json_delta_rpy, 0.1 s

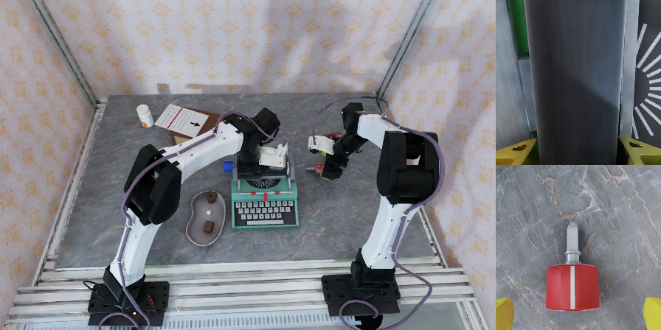R 383 -275 50, 11 30 -95, 97 -24 4, 76. L 344 -34 102, 22 -13 -97, -97 4 -23, 40. Camera -161 14 866, 56 -3 -83, -4 -100 1

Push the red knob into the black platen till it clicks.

{"right": {"position": {"x": 0.1, "y": 0.6, "z": -2.8}, "rotation": {"roll": 0.0, "pitch": -0.2, "yaw": -0.2}, "grip": 0.82}, "left": {"position": {"x": 0.4, "y": 0.0, "z": 0.1}, "rotation": {"roll": -0.3, "pitch": 0.1, "yaw": 0.1}, "grip": 0.28}}
